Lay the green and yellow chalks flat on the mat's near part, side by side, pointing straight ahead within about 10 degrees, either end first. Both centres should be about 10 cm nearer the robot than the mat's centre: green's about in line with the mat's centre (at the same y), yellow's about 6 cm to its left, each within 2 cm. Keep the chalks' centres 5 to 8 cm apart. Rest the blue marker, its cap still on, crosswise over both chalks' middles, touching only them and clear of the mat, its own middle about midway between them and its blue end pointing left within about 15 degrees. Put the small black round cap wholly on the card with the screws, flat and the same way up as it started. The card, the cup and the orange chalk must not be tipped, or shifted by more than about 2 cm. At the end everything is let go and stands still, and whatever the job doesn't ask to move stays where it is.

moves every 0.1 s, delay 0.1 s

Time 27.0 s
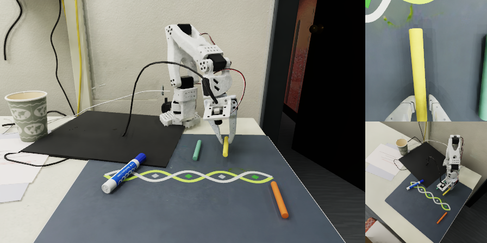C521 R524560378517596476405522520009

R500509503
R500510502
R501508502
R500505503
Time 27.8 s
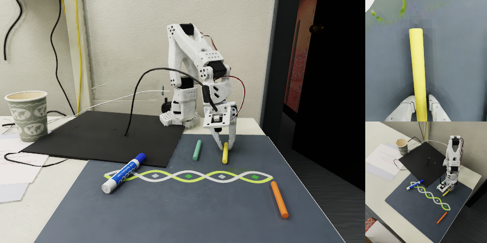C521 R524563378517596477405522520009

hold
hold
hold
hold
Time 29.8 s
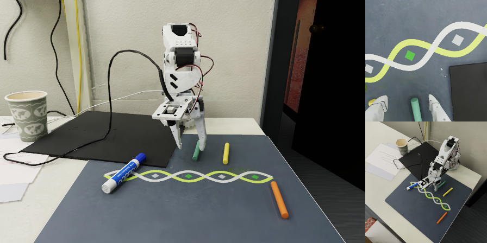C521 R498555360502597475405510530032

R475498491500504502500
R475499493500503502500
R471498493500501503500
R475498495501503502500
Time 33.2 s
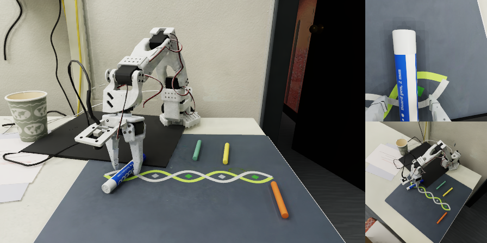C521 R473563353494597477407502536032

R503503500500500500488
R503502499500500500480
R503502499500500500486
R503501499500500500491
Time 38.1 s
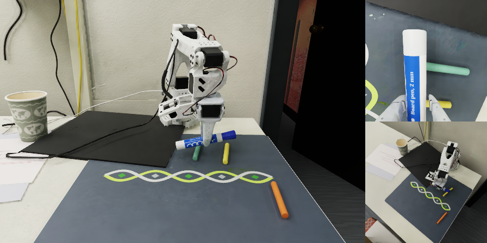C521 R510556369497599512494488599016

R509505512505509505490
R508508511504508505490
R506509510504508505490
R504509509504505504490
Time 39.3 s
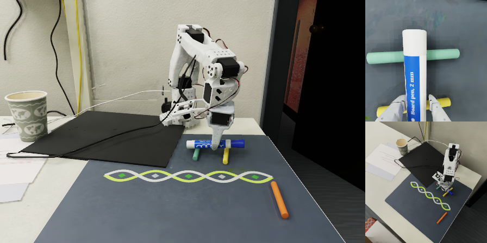C521 R515560374493598517515484597016

R499506503
R499506503
R499506503
R499505503
R499505502
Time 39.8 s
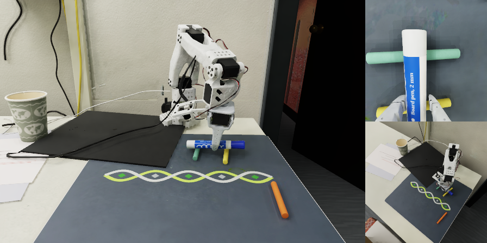C521 R515560374493598517515484598016

R499504502
R499503502
R499503502
R499503502
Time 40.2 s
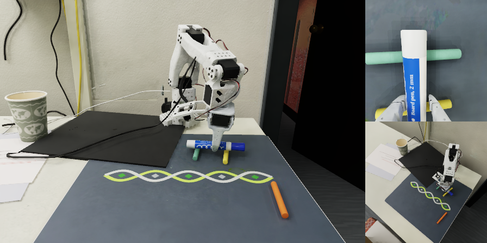C521 R515561374493598517515484598016

R500502502
R499501502
hold
hold
R500500501501500500514
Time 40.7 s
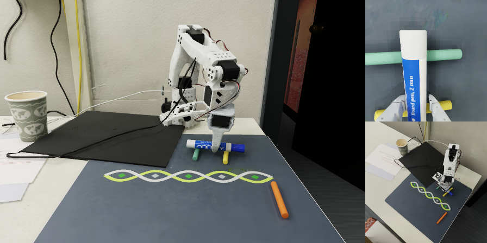C521 R515561374493598517515484598016

R500500502500500500506
R500500502500500500510
R502495497497499499505
R502487498
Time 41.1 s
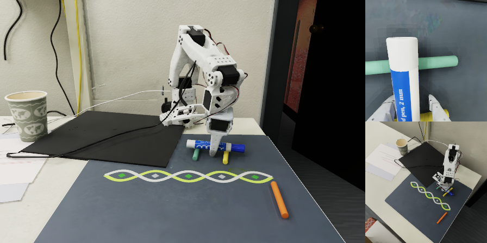C521 R514563376491597522515480597025

R502479498
R493476496497501497496
R485478493496502495500
R476485494496504495500
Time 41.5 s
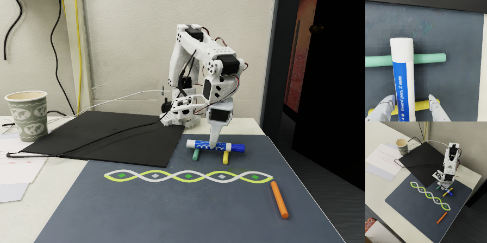C521 R512556376492597521513480597024

R472492496496506495500
R470496499496507496500
R471497499496508496500
R471497501496508497500
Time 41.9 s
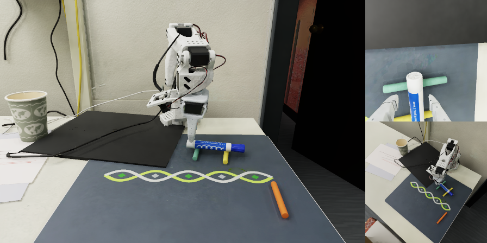C521 R500555376499598520519481596024

R472497502495508497500
R472497504495509498500
R473497505495509498500
R474497507495508499500
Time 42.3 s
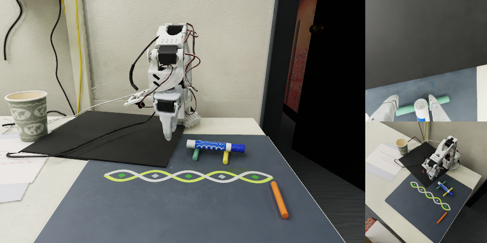C521 R491555377504599517527483595024

R474497507495508499500
R474497509495509500500
R475497510495510500500
R476497511495509500500
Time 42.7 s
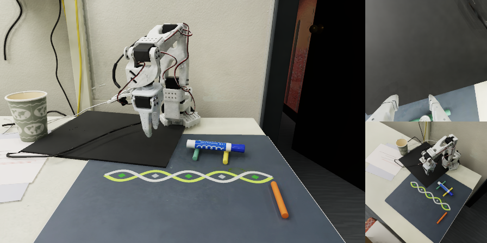C521 R480555382508599512538486592024

R476497511495509501500
R477498512495509501500
R478498514496509502500
R478497515496509502500
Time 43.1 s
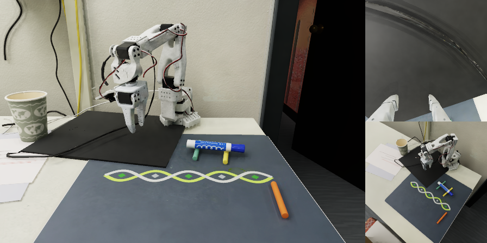C521 R471555387509599507547490588024

R478497516496508503500
R479498518496508503500
R480497519496509503500
R482498520497508503500
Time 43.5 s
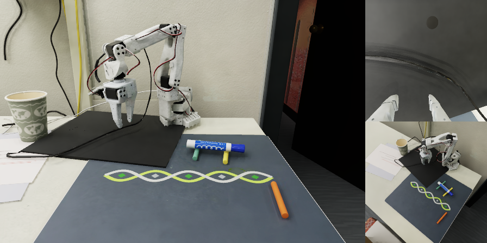C521 R465555393508600503554493584024

R483498520497507504500
R489498513498505503500
R491500511498505503500
R491502512498504504500
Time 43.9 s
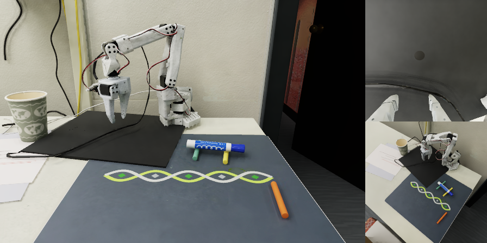C521 R459556399505600500560497580024

R492502513499504503500
R493501511499503502500
R495502507499502502500
R497504504
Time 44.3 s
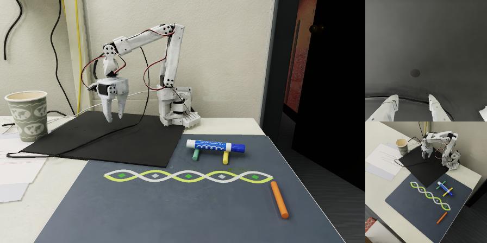C521 R457557403502600499563499578024

R498505504
R498505504
R498506504500500501500
R498504503
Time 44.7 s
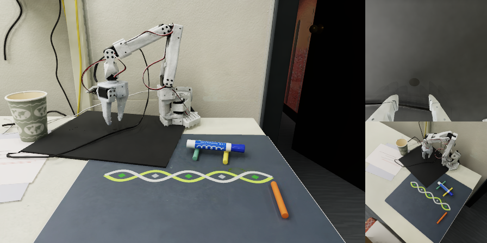C521 R456560404501600498562500578024

R499501502
R499499501
R499498501
R498498501
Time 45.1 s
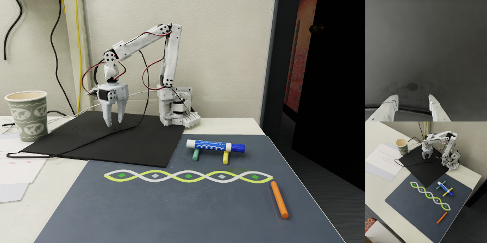C521 R456560404502600499562500578024

R498498501
R499498501
hold
hold
hold
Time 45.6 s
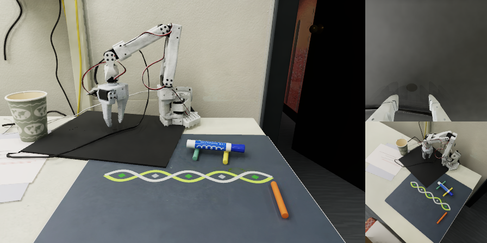C521 R456560405502600499563500578024

R500504498
R500507496500501501500
R501508496
R502506497
R502506497
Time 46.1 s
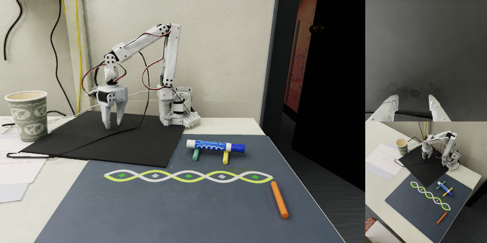C521 R455562404500600498564502577024

R502508498
R503506498
R503505498
R501505498
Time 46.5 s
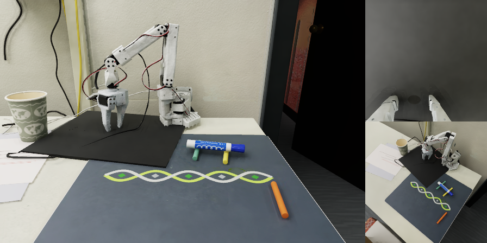C521 R455564404499600498564502577024

R502504498
R502502498
R503503498
R503503499
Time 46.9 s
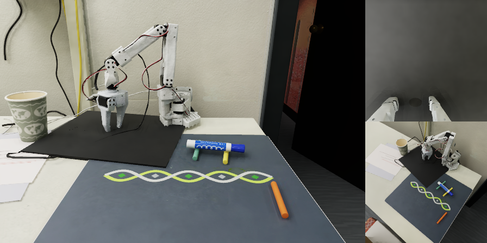C521 R455564404499600498564502577023

R503502499
R503502499
R503502499
R502502500
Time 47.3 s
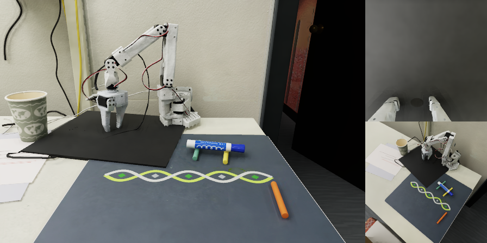C521 R455564404498600498564503576022

R502501500
R502501500
R502501500
hold
R501500500500500499494
R501499499500500499494
R500499499500500499486
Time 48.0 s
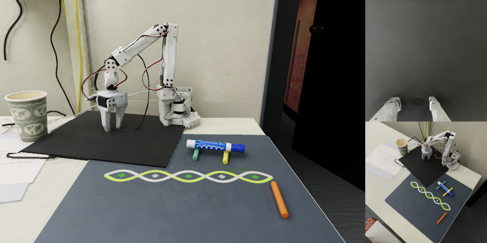C521 R455564403498600497564504577018

R500498500500500499488
R500498500500500499493
R499497500
R498493500
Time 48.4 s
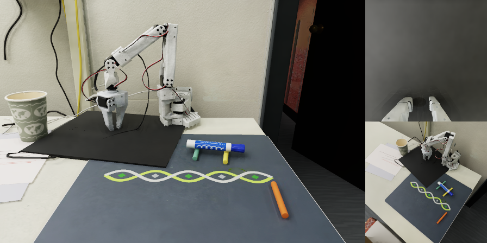C521 R455564403499600498564502577011

R498489501
R495483500499501503490
R492478499498501505490
R489482498498501507490
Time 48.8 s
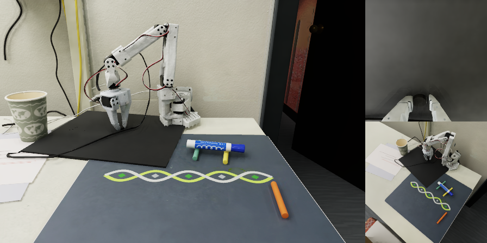C521 R459562404508600500563495577011

R490489498498501507490
R491492499498501506490
R492493499498501505490
R492493499498501505490
R492492499498501506490
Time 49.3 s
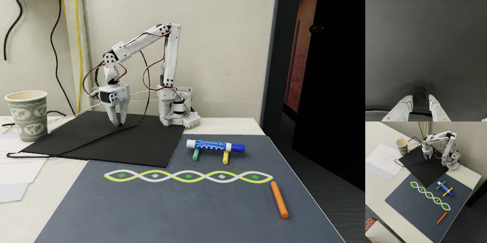C521 R457561404505600500563497577011

R494494500499501504490
R496497500
R498499500
hold
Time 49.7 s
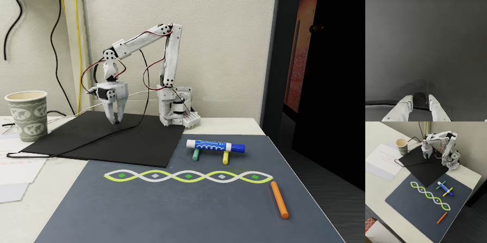C521 R456559403502600499563500577011

hold
R492500501500503500490
R484500503500505500490
R482502505500506499490
R483502506501506498490
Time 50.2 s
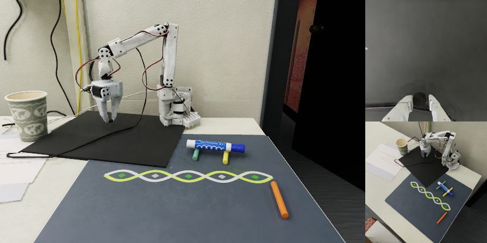C521 R451558403499600498566502575011

R484503506500506498490
R484504506500506499490
R486506506500505499490
R489507505500504499490
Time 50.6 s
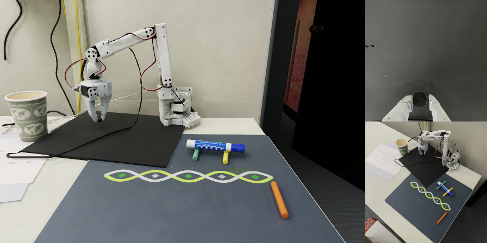C521 R444559405499600498571502570011

R492508504500503498490
R494506504
R497507503
R500508502
